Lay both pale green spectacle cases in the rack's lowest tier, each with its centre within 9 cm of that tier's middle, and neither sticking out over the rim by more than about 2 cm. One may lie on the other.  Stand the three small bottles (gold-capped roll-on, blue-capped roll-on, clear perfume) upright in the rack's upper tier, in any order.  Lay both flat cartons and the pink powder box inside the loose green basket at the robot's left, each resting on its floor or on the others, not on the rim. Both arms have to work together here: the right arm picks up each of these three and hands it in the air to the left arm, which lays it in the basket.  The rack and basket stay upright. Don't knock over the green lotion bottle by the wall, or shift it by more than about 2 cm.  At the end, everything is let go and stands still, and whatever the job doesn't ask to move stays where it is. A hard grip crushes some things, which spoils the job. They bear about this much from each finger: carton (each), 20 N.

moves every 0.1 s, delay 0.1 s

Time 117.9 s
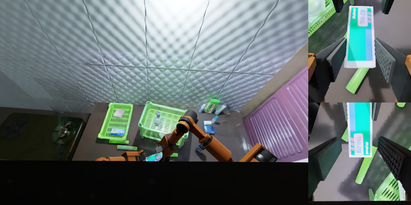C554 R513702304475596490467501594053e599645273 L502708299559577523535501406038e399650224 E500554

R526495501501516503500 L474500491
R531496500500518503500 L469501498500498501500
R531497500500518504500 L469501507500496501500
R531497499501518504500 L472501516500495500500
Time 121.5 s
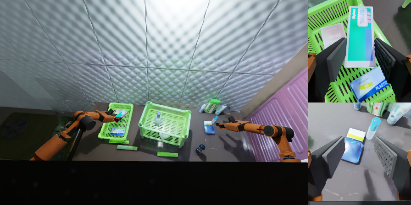C554 R617704358483583553595499531044e640641237 L442711372532583546582501442038e382643264 E500554

R515503513501505501500
R508501507
R503504507
R502508508
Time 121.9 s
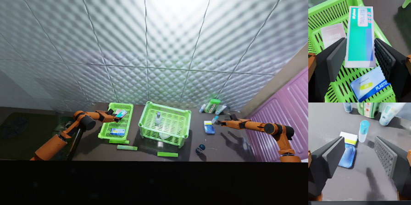C554 R622705362485582555597500526044e640641239 L442711372532583546582501442038e382643264 E500554

R501507507
R500505505
R500504504500501500500
R501504503
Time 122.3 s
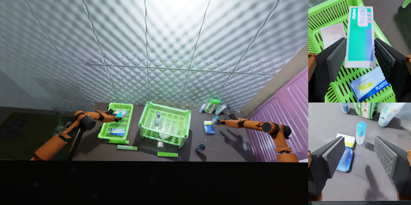C554 R623708365486582555597500525044e639641242 L442711372532583546582501442038e382643264 E500554

R501504503
R500504504
R500504504
R500503502
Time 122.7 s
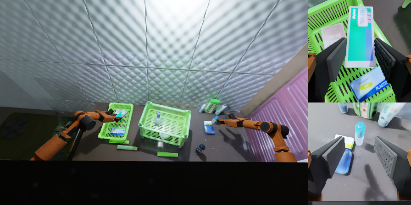C554 R623709367486582555597500525044e638642243 L442711372532583546582501442038e382643264 E500554

hold
hold
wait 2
R499502503501501500500 L499512500
R498505506 L498525499500499500500
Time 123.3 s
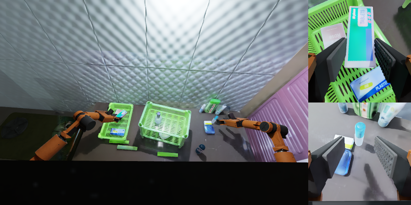C554 R623710367486582555597500525044e637642244 L442711372532583546582501443038e382643264 E500554

R497514511 L499529498
R497522515 L499530498
R496523517500501501495 L499525500
R495522517500501501495 L500520500
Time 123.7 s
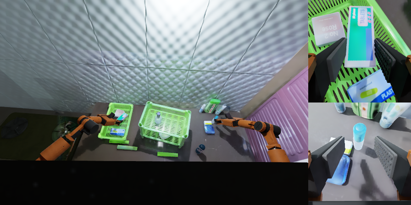C554 R622717372487582556597500524043e634643248 L442723372531583546582500443038e384644263 E500554

R496518514500500500495 L501516500
R497515511500500500495 L501514500
R498507506500500500495 L500508500500500500514
R499501501500500500495 L500501500500500500510
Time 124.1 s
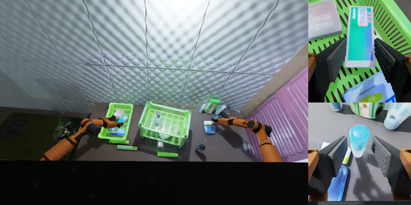C554 R621725377487582556597500523035e630644254 L442730371531583546583500444040e386645263 E500554

R500500500500500500495 L500500500500500500506
R500500500500500500495
R500500500500500500495
R500500500500500500495
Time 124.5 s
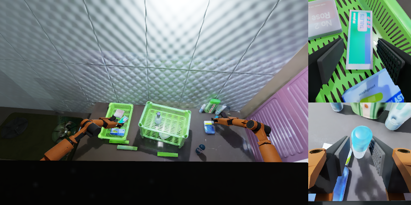C554 R620725377487582556597500523029e630644254 L442730371531583546583500443048e386645263 E500554

R500501500500500500495
R500501500500500500495
R500500500500500500495
R500500500500500500495
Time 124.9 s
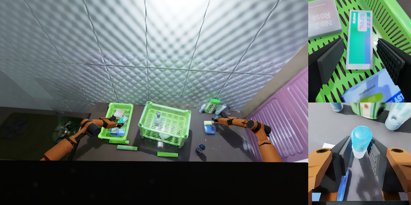C554 R620725377487582556597500523022e630644254 L442730371531583546583500443048e386645263 E500554

R500500500500500500495
R500500500500500500495
R500500500500500500508
L499485498
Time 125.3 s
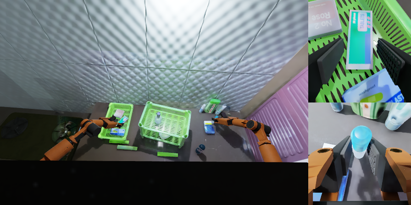C554 R620725377487582556597500523021e630644254 L442730371531583546583500444048e386645263 E500554

L498470497
L498481498
L498480497
L496471494
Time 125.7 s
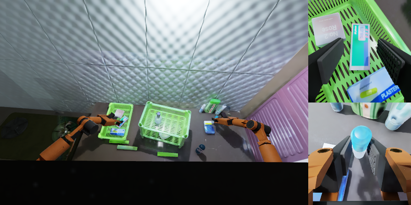C554 R620725377487582556597500523021e630644254 L442720371532583546582500443048e383644262 E500554

L497474495
L495476493500500500525
L493471490500500500525e481494496
L492470490500499500518e480493497
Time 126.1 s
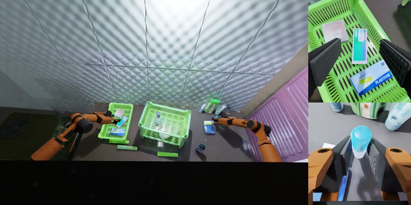C554 R620725377487582556597500523021e630644254 L439708369532583547582501443062e379643260 E500554

R503484500 L490464487
R506468500 L489458484
R501465498 L494474491
R495467497500499500500 L498495498
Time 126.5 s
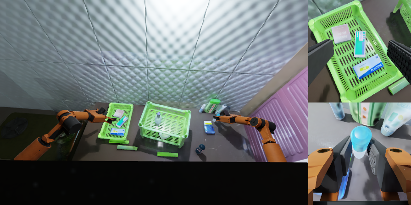C554 R621715378486582556597500524021e632643254 L435693363531582547583501444072e371640259 E500554

R494471497
R487475496500498500500
R479477494500497500500
R476477494500497500500
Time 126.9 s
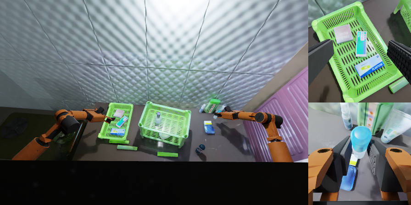C554 R616703376485582556597500526021e634642253 L435692363531582547583501444072e370640259 E500554

R487487497 Le495497502
R486487497500498500500 Le494497502
R478480494500497500500
R476478493
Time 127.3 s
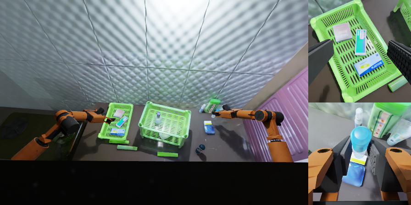C554 R609695374483582555596500529021e634643253 L435693362531583547583501444072e369639259 E500554

R487487497
R486487497500498500500
R478480495500497500500
R475477495500497500500
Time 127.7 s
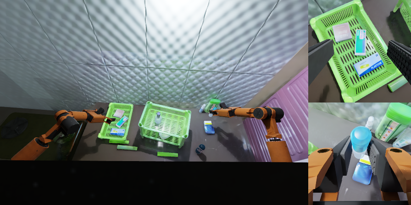C554 R601688372481582554595500532021e632643254 L435693362531583547583500444072e369639259 E500554

R486487497
R486487497500498500500
R478480494500497500500
R480482495
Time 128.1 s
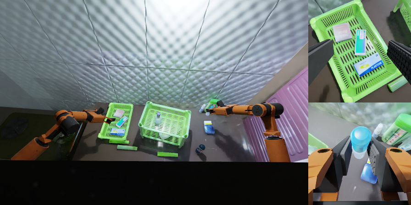C554 R593680370480582553593500536021e630643258 L435693362531583547583500444072e369639259 E500554

R480485495500498500500
R476483495500497500500
R473484494 Le495497502
R472486494500498500500 Le494497502
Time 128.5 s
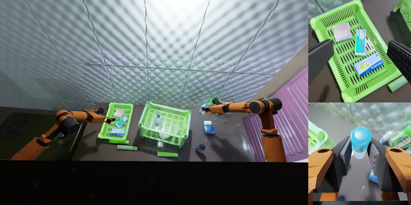C554 R583673368478582553592500539021e626644262 L435693362531583547583500444072e369639259 E500554

R470488493500497500500
R470489493
R470492493500498500500
R469494493500497500500
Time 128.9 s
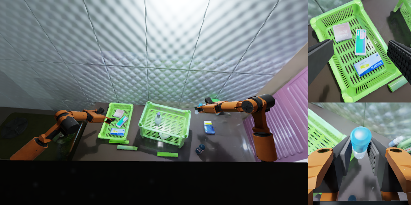C554 R570668365476582552591500542021e619644266 L435693362531583547583500444072e368638259 E500554

R468496493
R468498493501498500500
R469500493
R469501492
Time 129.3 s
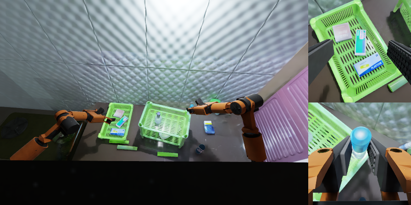C554 R556666361474582552590500544021e611646268 L435693362531583547583500444072e368638259 E500554

R468502492500499500500
R468503492500498500500
R469503493 Le495497502
R468503493500499500500 Le494497502
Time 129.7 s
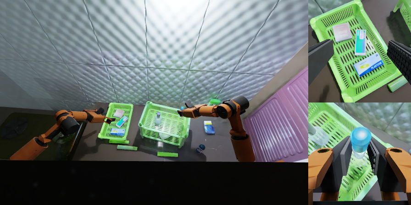C554 R543667358474582551589500546021e603647268 L435693362531583547583500444072e368638259 E500554

R469506493500498500500
R470508492
R480518495e486504488
R488524497
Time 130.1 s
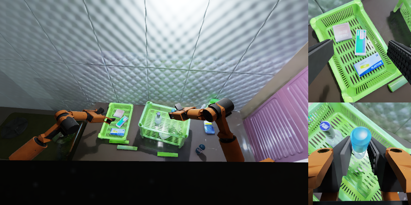C554 R530670356473581551588500548021e595647267 L435693362531583547583500444072e367637260 E500554

R494518497
R498514499
R500515500
R500514499
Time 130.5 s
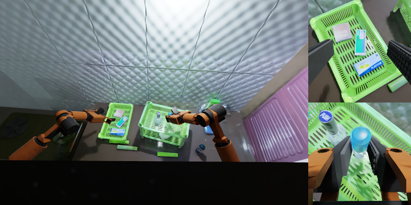C554 R528678355472581551588500548021e594649262 L435693362531583547583500444072e367637260 E500554

R500511500
R500508500
R501507500 Le495497502
R500506500 Le494496502
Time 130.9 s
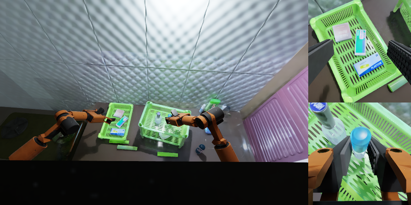C554 R528682355472581551588500548021e595649260 L435693362531583547583500444072e366637260 E500554

R500505500
R500505500
R500505500
R500505500
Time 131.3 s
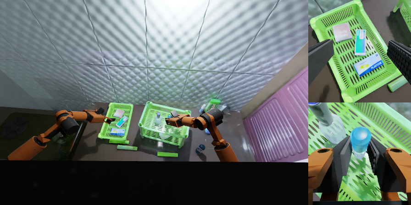C554 R528684355472581551588500548021e596649259 L435693362531583547583500444072e365636261 E500554

R500504500
hold
hold
hold
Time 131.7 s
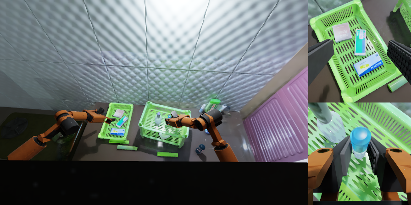C554 R528685355472581551588500548021e596649259 L435693362531583547583500444072e365636261 E500554

hold
R500500500500500500522
R500500500500500500522
R500500500500500500516
hold
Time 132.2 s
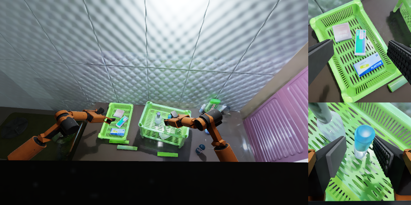C554 R528685355472581551588500548040e596649259 L435693362531583547583500444072e365636261 E500554

hold
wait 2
R504488492
R508475484
R510468481
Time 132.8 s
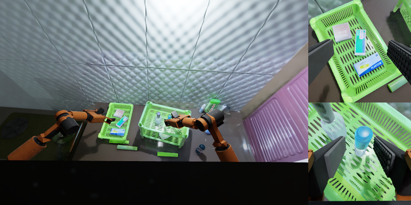C554 R529682352473581551588499548041e596650258 L435693362531583547583500444072e365636261 E500554

R510464481
R514475479
R517489477499501500500
R520500476499502500500
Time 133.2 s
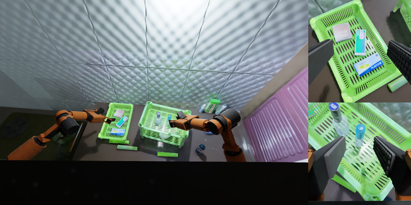C554 R534669344473581551588500548041e598650256 L435693362531583547583500444072e365636261 E500554

R520506476500502500500
R522508475500503500500
R522508475
R521508476500502500500
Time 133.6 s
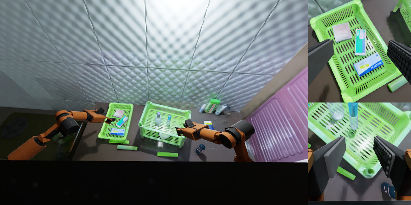C554 R543671333474582552590500544041e605651245 L435693362531583547583500444072e365636261 E500554

R521508475500503500500e514499463
R521509475e515488455
R521510475499502500500
R522508475499503499500
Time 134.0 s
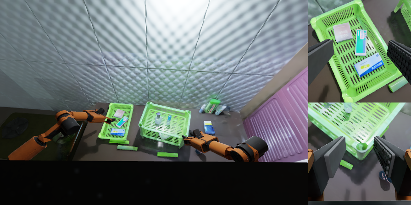C554 R551670318475581553590499543041e609643220 L434688356531583547583500445072e364631254 E500554

R524515466496507502500e500469437 Le502489496
R523510472
R520510475500502500500 L500503500
R519512473499505501500e441467447 L499505500
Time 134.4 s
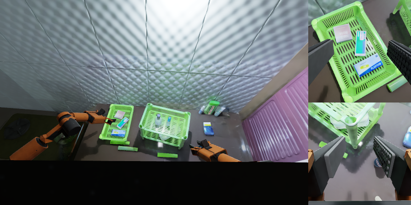C554 R555683310478582553592499539041e590641195 L429695359531583547583500445072e359636257 E500554

R520512474499504501500e469472460 L500505500
R519512475499504501500 L500503500
R519513475
R519513476500502500500
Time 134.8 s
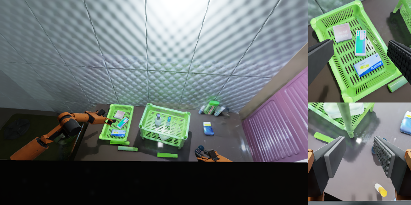C554 R563687299480582554594501534041e580629177 L429696359531583547583500444072e360636257 E500554

R521514476
R520514476499502500500
R520515476
R518515477500502500500
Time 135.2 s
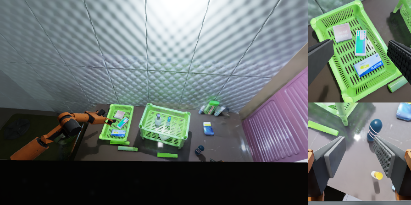C554 R572693290481582554595501531041e588621167 L429697359531583547583500444072e360636257 E500554

R519515477e513479481
R519515477499502500500
R519515477499503500500
R519514478500502499500
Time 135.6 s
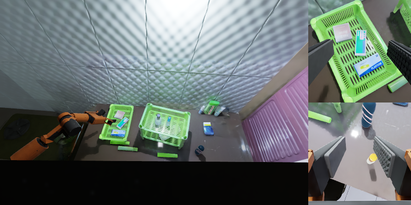C554 R580700280483582555596501528041e594612159 L429697359531583547583500444072e360636257 E500554

R519515477500502500500
R511508487
R509507489
R511508487500501500500
